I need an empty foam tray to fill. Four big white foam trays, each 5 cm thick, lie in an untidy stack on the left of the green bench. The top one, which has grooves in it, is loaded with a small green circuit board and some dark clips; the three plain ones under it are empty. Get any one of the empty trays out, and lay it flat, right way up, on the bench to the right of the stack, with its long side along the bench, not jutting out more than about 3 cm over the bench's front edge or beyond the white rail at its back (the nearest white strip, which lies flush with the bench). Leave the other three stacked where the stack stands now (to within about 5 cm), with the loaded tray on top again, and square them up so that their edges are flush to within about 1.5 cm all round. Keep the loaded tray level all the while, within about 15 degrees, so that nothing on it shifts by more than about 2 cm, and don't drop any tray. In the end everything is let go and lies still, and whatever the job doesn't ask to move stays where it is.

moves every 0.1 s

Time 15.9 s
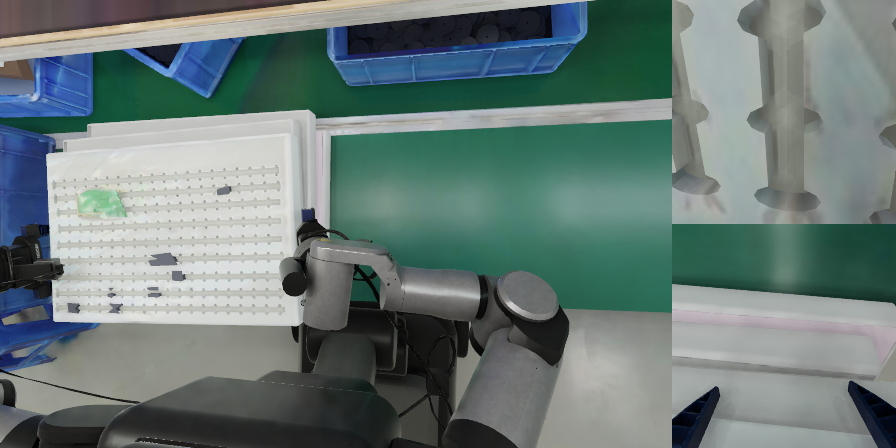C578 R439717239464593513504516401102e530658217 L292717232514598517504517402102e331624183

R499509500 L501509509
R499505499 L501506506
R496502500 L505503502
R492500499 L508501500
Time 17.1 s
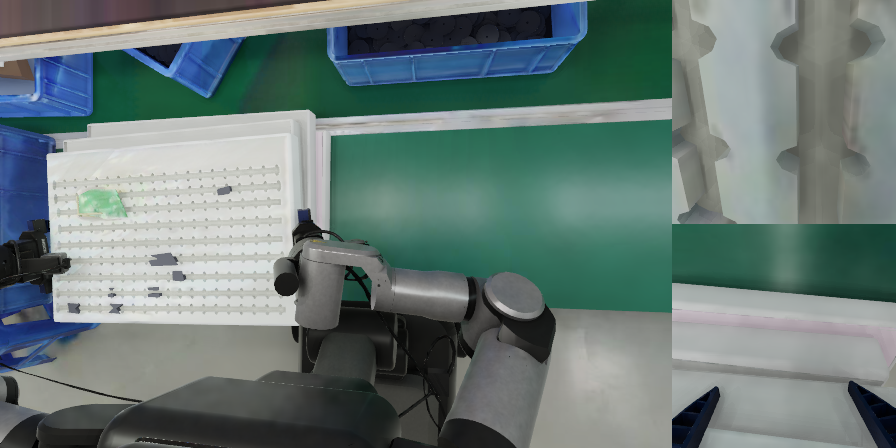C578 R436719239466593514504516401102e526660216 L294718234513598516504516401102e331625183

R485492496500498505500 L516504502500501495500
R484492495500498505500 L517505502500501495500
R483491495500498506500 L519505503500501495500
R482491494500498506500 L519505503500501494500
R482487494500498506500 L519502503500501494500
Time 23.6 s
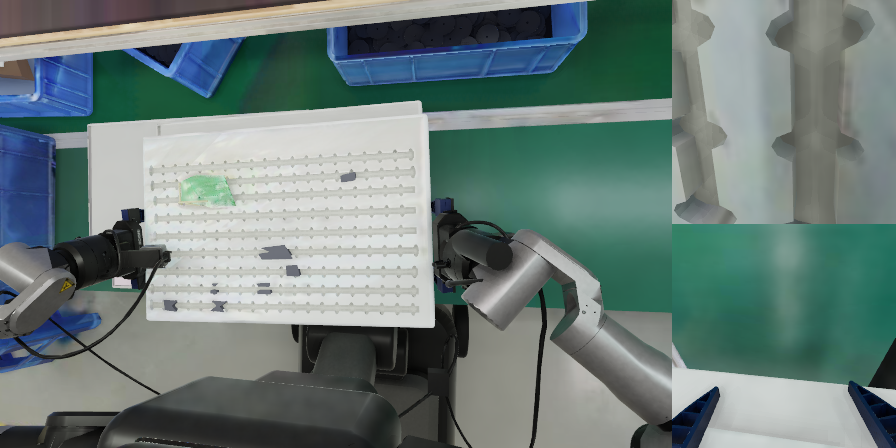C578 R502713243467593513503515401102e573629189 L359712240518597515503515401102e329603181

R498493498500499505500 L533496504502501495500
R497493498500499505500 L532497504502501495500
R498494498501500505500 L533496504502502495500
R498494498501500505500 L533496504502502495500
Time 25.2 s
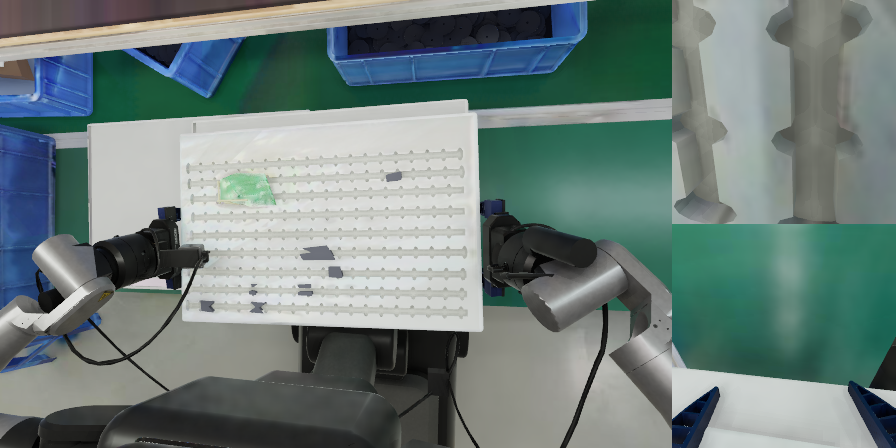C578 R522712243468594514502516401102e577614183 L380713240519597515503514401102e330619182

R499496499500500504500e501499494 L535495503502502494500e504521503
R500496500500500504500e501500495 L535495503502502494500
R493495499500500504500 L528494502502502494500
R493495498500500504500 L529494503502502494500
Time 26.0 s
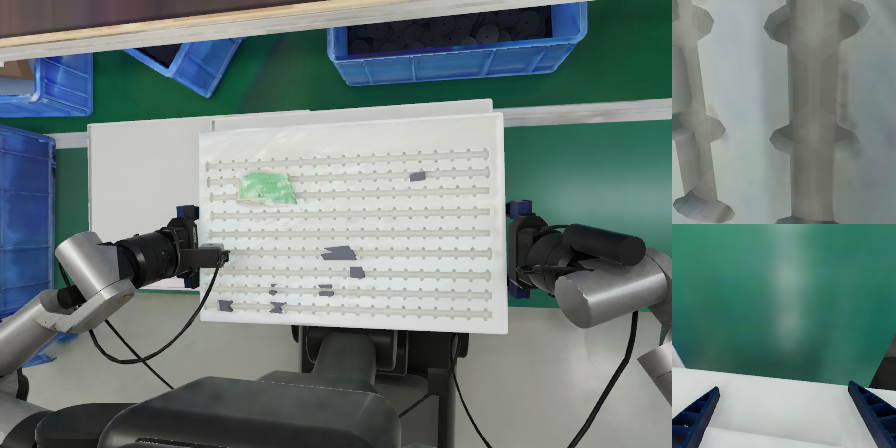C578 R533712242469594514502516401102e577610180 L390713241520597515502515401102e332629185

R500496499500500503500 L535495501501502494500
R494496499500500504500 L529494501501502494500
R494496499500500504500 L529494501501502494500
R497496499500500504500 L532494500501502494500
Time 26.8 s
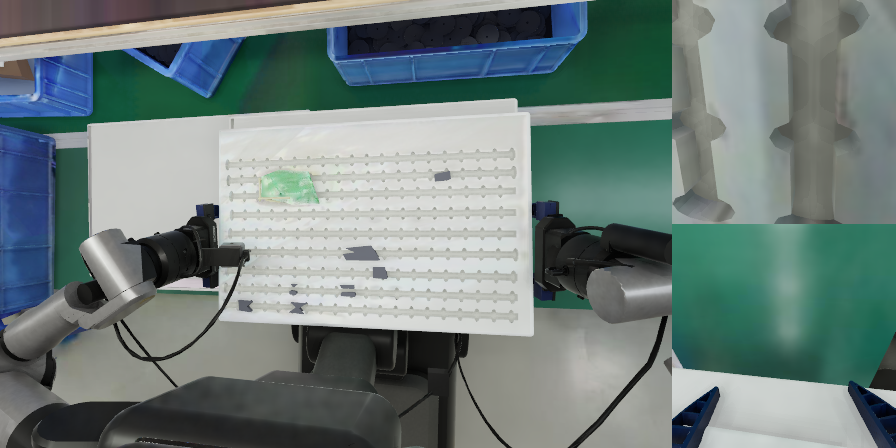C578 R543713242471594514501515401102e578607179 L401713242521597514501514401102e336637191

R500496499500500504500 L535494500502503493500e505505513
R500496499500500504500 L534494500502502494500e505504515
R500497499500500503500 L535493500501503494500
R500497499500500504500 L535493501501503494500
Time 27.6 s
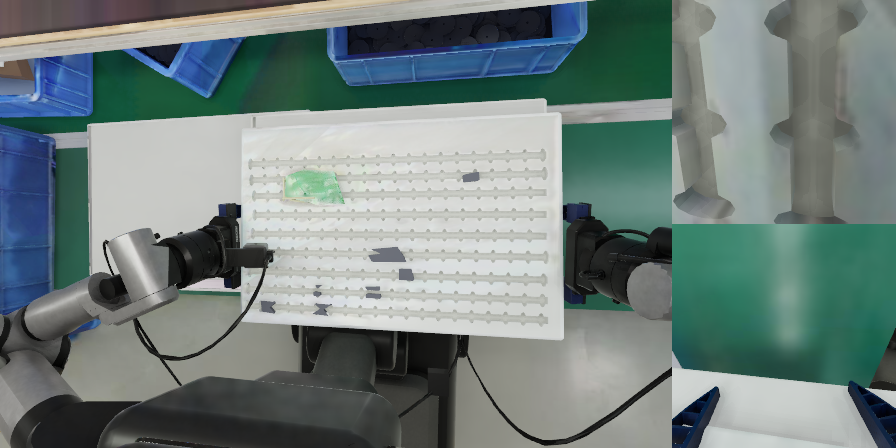C578 R555712241472595515500516401102e578606177 L413713242522597514500515401102e341641200

R500497495e500503493 L534493496501503494500
R500498495499500503500e500504493 L535493495501503494500
R499498495 L534493496501502494500e508501516
R500498495500500502500 L534492495501503494500e507498517
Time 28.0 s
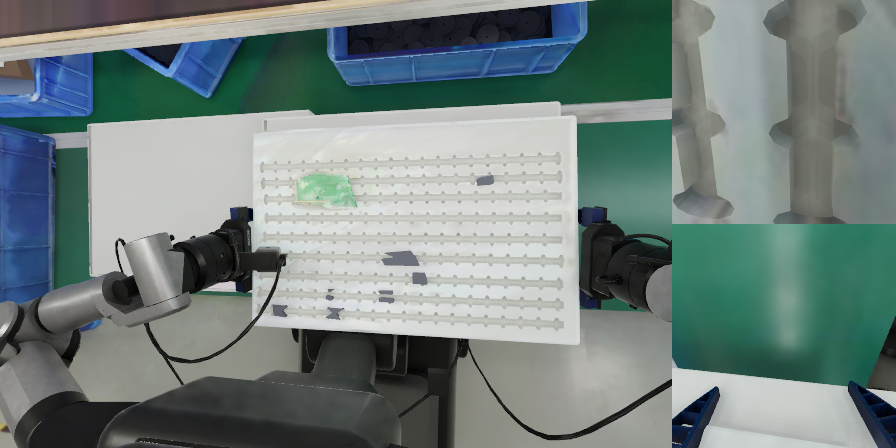C578 R561713239473595515500515401102e578607175 L418713240522597514500514401102e344643204

R497498495 L531492497502503494500
R497497495 L532492496502503494500
R499497495499500503500 L533492495501503494500
R500498494 L534492496501503494500e510499518
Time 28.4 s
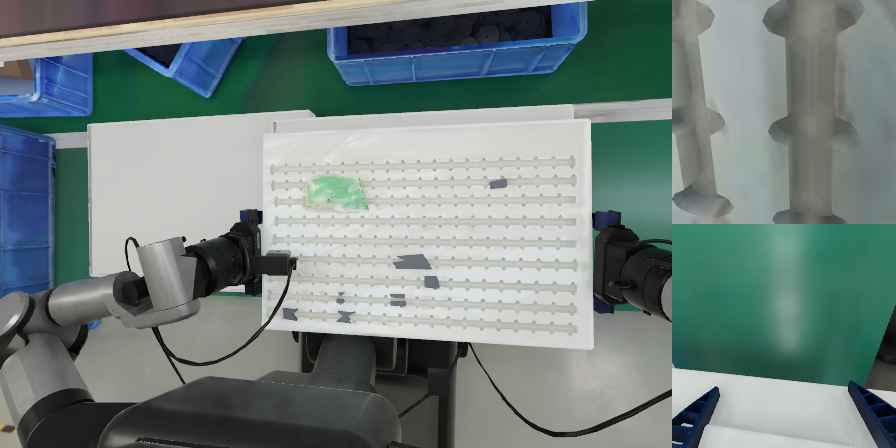C578 R566712238475596515500516401102e578606174 L424713239522596514500514401102e347644208

R499498494 L534492496501503494500e509496520
R499498495500500503500 L533492496502503494500
R500498495 L534492495502503493500
R497499495 L531492496501503494500
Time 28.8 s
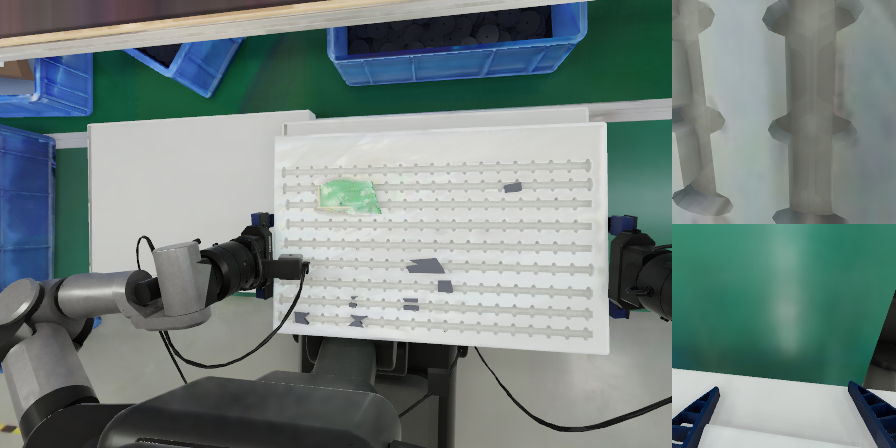C578 R572712236476596515500516401102e578606173 L429713237523596514500515401102e350644213

R497499495499500503500 L531492496501503494500e511496518
R498498495 L532492496501503494500e512493521
R499498495 L533492496501503494500
R499499495500500503500 L533492496501503494500
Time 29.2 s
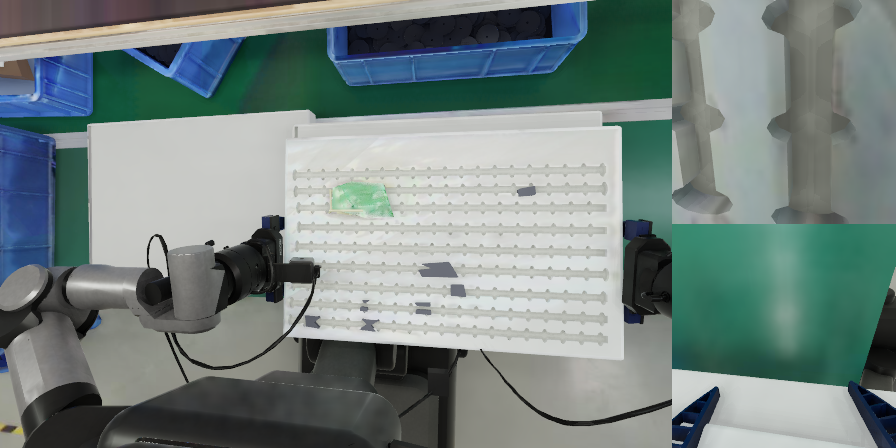C578 R577713234478596515500516401102e577607172 L435713236524596514500515401102e354643218

R498498495 L533493495501503494500
R499498496500499503500 L533492495501502494500e516496519
R496499496499499503500 L530492495501502494500e514490520
R496499496500500503500 L530492498502503494500
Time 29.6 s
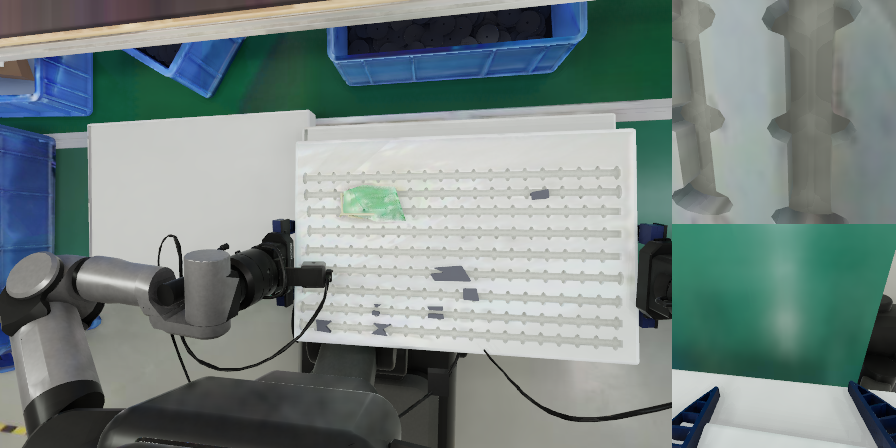C578 R582712233480597516500516401102e577607171 L440713234524596514500515401102e359642223

R497499494499500503500 L531492497501503494500
R499499494499500504500 L533492496501503494500
R498499496500500504500e500509496 L532492496501503495500e519494519
R498500496500500504500 L532492496501503495500e520490521
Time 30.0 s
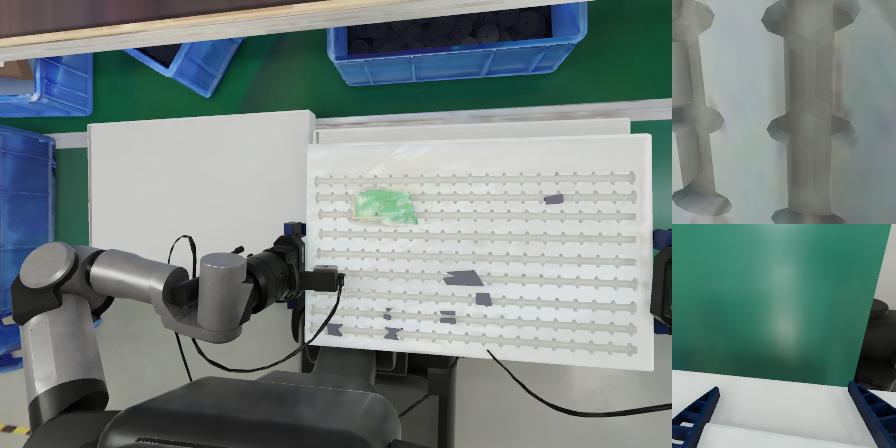C578 R588712231482597516499516401102e577608170 L446713233524596514499515401102e364642227

R498499496500499503500 L533491497502503494500
R496499497500499503500 L530492496501502494500
R494504498499499504500 L528496497501502494500e516495512
R493509499499499505500 L528500498501503494500e516493513
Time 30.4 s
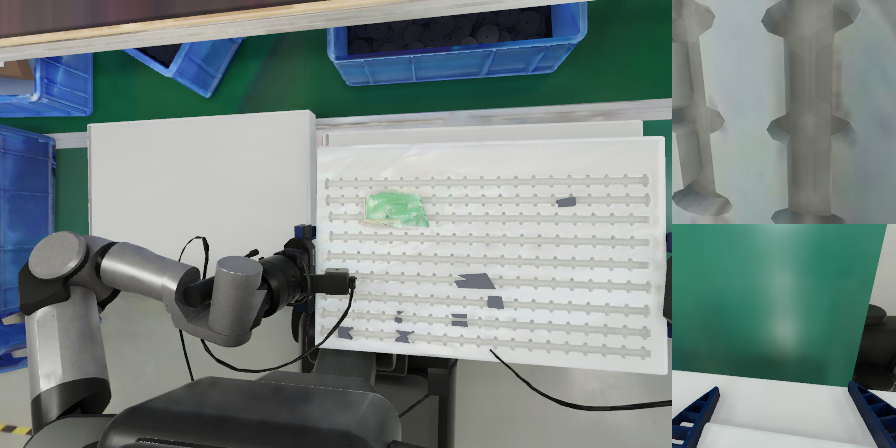C578 R593713230483597516500516401102e577611171 L450714232525596514500515401102e370641231

R493512501500499505500 L528502500501503494500
R493512501500499505500 L529503500501503494500
R493512501500499505500 L529503498501502494500
R491509501500499505500 L527500497501502494500e516498508
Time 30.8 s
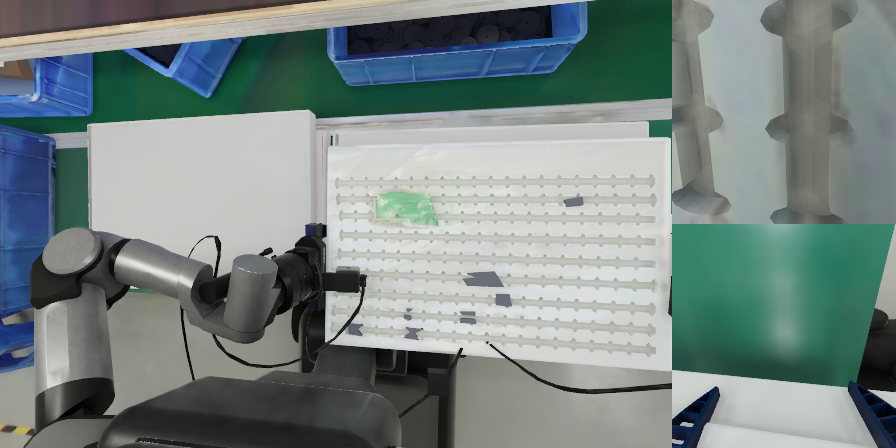C578 R597718230483597516499516401102e577616173 L454718232525596515499515401102e374642233

R487511500499499505500 L523502497500502495500e512495508
R484514501500499505500 L520504499501503495500
R482516500500499505500 L518507498500503495500
R483516500500499504500 L519507498500502494500
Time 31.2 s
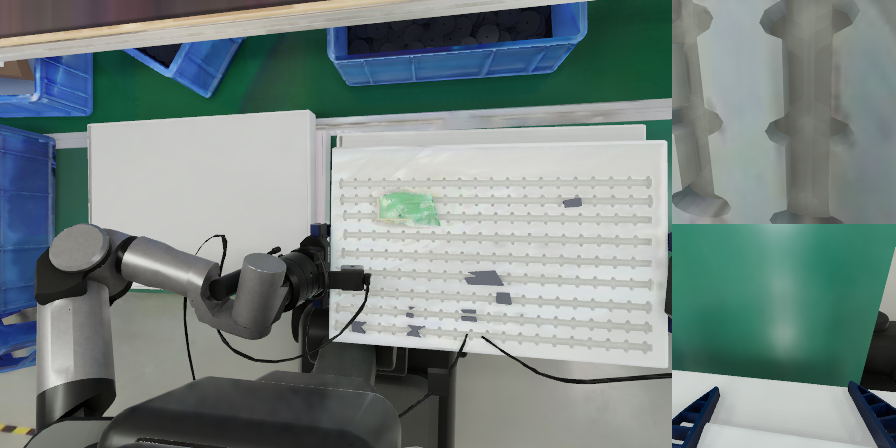C578 R597723230483597516499516401102e576621174 L455723232524596515499515401102e376642234

R484516501500499504500 L519506497501502494500
R484512501500499505500 L519502496501502494500
R484512501500499505500 L519502497500502494500
R484514501499499504500 L519505497500502494500e506503501
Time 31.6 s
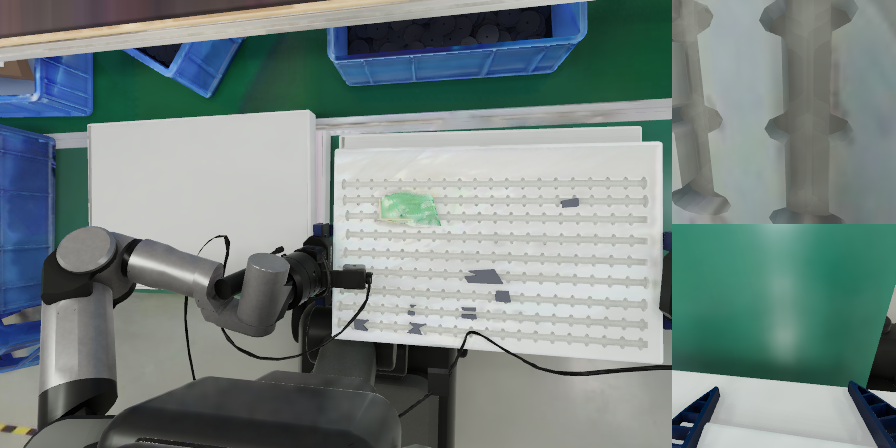C578 R597727230483597516499516401102e575625175 L455728232525596515499515401102e376644232

R483517501499499504500 L518508497500502495500e506504500
R483517501500499505500 L518507498501502495500
R484517501500499505500 L519506498501502495500
R484512500500499504500 L518502497500502495500
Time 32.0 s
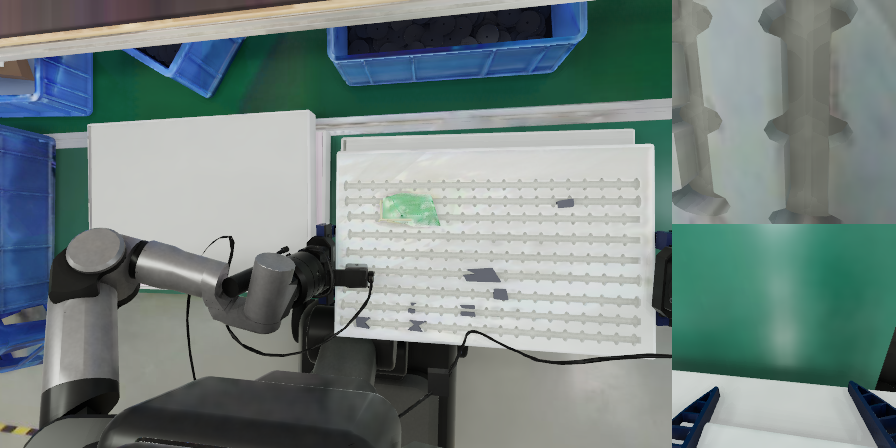C578 R597733230483597516499516401102e574630178 L455733232524596515499516401102e377646232

R484511501500499504500 L518503498500502494500
R484514501500499504500 L518505498500502494500
R484518501500499504500 L517508497500502495500
R484517501500498504500 L518508497500502495500
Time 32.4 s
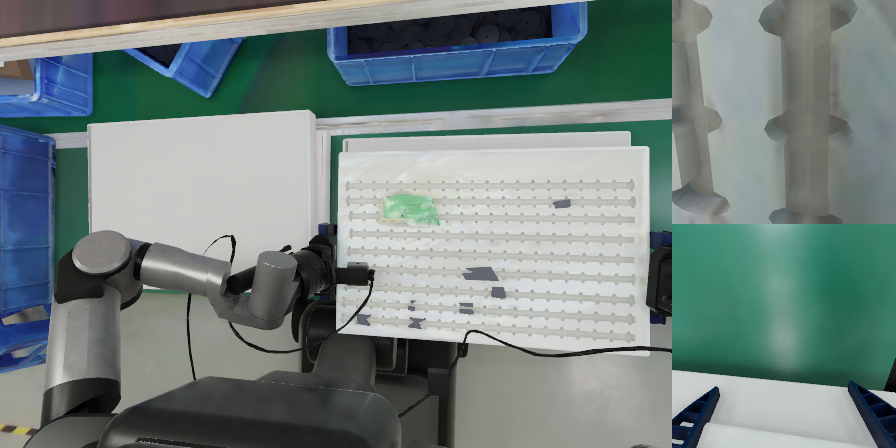C578 R597738230483597516499516401102e572633179 L455738232525596515499516401102e377648230

R485517502500498504500 L518508497500502495500
R485512502500499504500 L518502497500502495500
R487510501500499503500 L515502498500502496500
R491510501 L513504499500502497500
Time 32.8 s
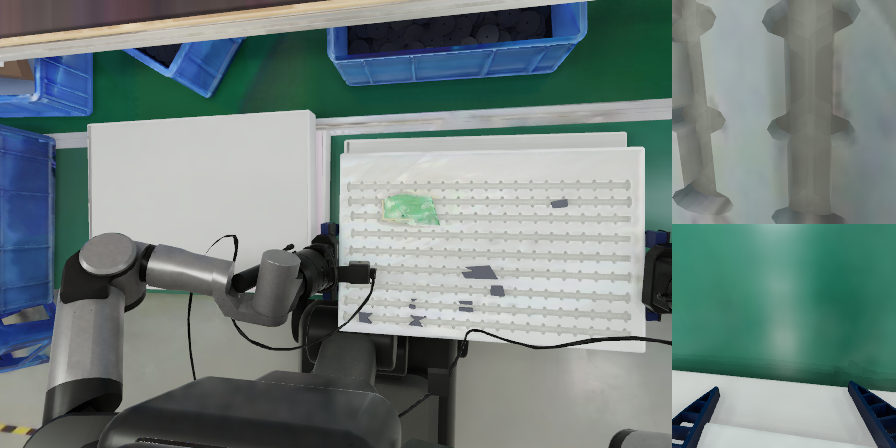C578 R597742230483597516499516401102e571636182 L455742232525596515499515401102e378650229

R490509500500499503500 L512502498500501497500e502508495
R495503501500499501500 L508500498501501498500e500506495
R500500501500499500500 L503500500501500499500
R505498501 L498497499
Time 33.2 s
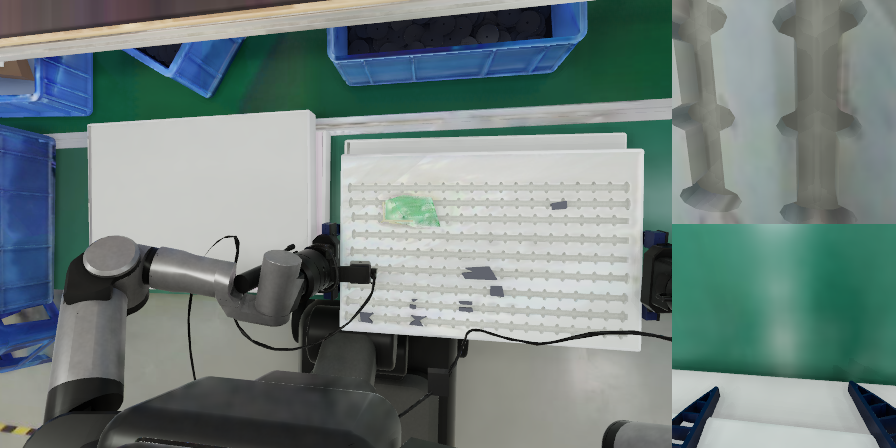C578 R598743230483597516500516401102e570638184 L455743232525596515499516401102e378651228

R508496501 L494495499
R507497501 L494496499
R502488497499500501500 L498487496499500501500
R499479493498499503500 L501478493498500503500
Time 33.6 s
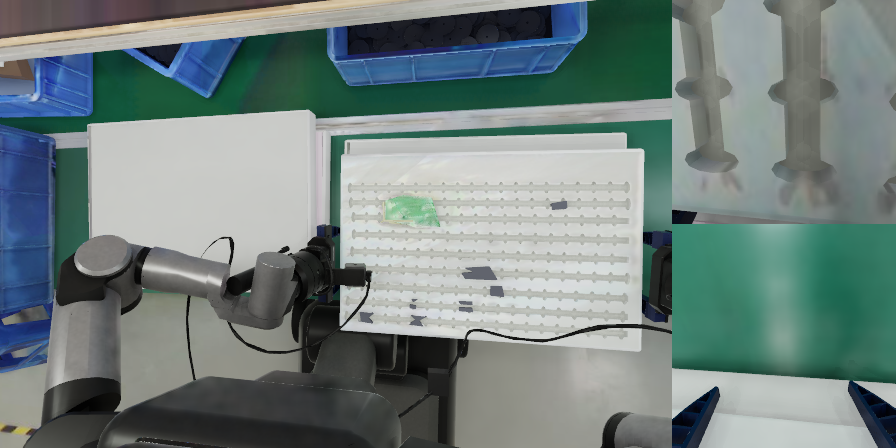C578 R599739229481597515500515401102e570637185 L453740231524596514498515401102e376649229

R502473491498499503500 L502472494498499504500
R502473491499499503500 L503472494498499504500
R501484494 L504482496
R500495497 L504493499
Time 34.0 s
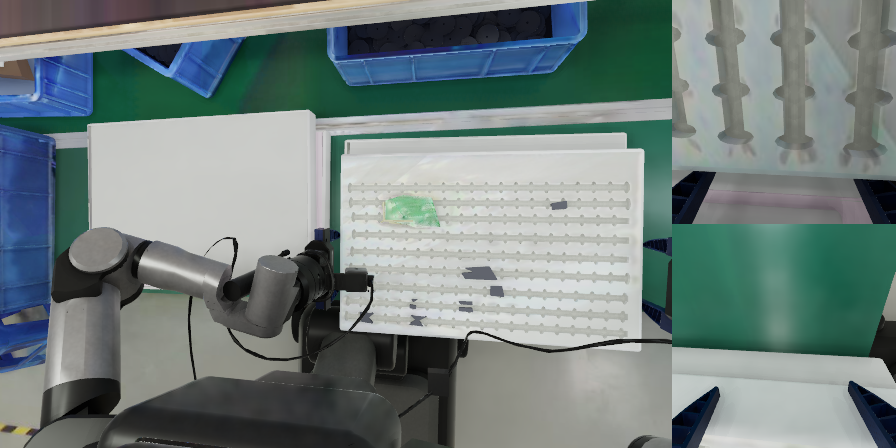C578 R600731227478597514500514401102e573631182 L453732229519597512499513401102e378646232

L502499499
L502499499
hold
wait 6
R499500500 L504500500
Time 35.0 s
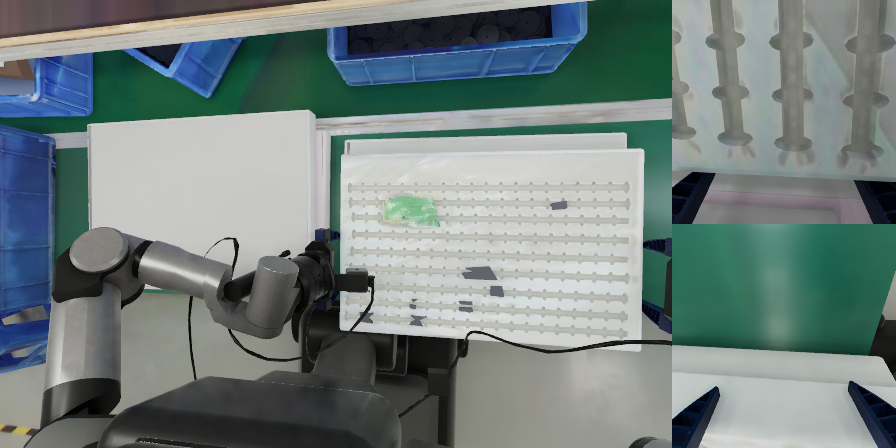C578 R600731227478596514500514401102e573631181 L454731229519597512499513401102e379646232

R497500500 L508500501
R496500500 L509500502
R496500500499501500500 L507500502
R498500500 L507500501e509492508
